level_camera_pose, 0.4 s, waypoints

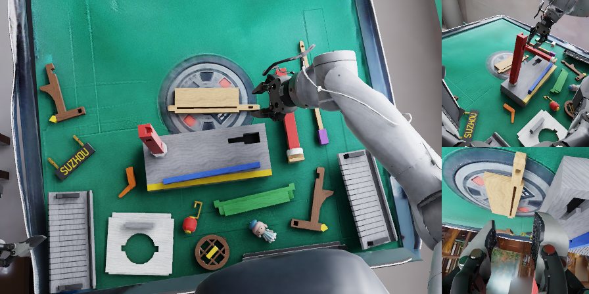R 83 1058 289, -52 85 7, 14 17 -98, 38. L -333 817 43, 71 3 70, 70 -16 -70, 120. Camera 1147, 0 98 17, 100 0 0
R521765322448585507514517402038 L417704261571503570570484430120

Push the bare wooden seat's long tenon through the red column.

R522771325451587500501501400036 L417704261571503570570484430121
